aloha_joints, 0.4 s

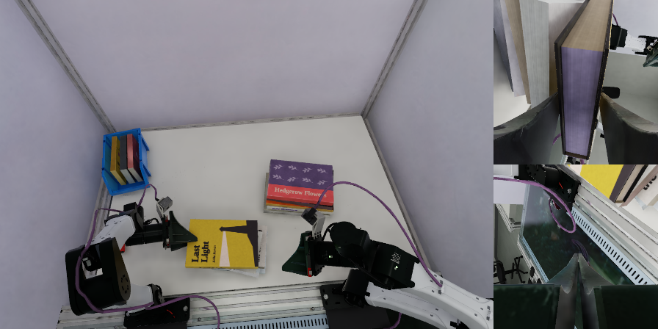R joints 57 32 41 -38 -14 53, 60 -84 231, 25 84 -48, 35 -54 -77, 0. L joints 12 87 39 -54 74 17, 184 183 127, 15 -95 -27, -4 -28 96, 37. Camera -101 14 976, 54 -2 -84, -7 -100 -2
[0.210, 1.512, 0.673, -0.942, 1.284, 0.304, 0.43, 0.994, 0.556, 0.715, -0.667, -0.249, 0.932, 0.00]

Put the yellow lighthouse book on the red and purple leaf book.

[0.214, 1.443, 0.744, -1.142, 1.370, 0.319, 0.00, 0.994, 0.562, 0.715, -0.670, -0.248, 0.934, 0.00]
